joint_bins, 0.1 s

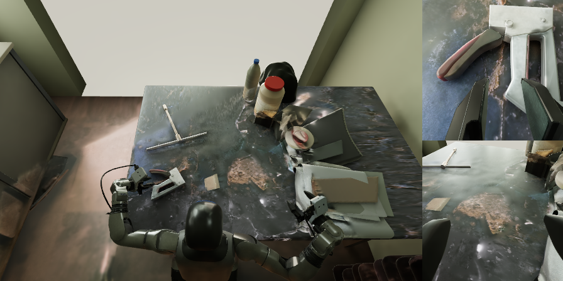R joints 45 -69 -102 5 55 50 84, 163 -346 231, 85 46 -26, 47 -88 -3, 82. L joints -15 81 10 13 -39 24 -74, 286 268 65, 47 -62 -63, -80 -60 0, 29. Camera -165 3 1080, 57 -1 -82, 2 -100 3

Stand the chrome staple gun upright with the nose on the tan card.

128 128 128 128 128 128 128 255 124 129 123 124 130 133 129 85
